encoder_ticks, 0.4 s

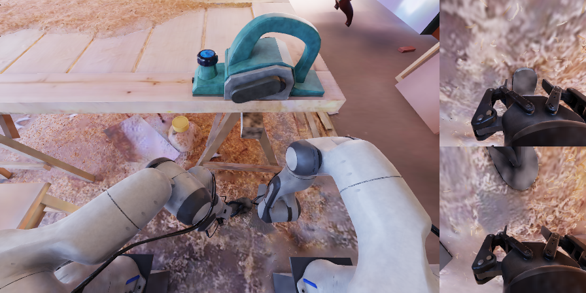R joints 6 89 1 -111 3 199 108, 345 -290 54, -1 0 -100, 96 -27 -1, 87. L joints -41 96 -3 -94 0 194 26, 301 21 24, 3 -8 -100, 93 38 -1, 88. Camera 58 -1 1151, 55 1 -84, 1 -100 -1
2114,3060,2058,780,2077,4316,3272,87,1581,3137,2010,977,2046,4251,2346,88

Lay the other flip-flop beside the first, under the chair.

2114,3061,2058,780,2077,4316,3272,88,1582,3169,2009,1019,2050,4248,2350,88
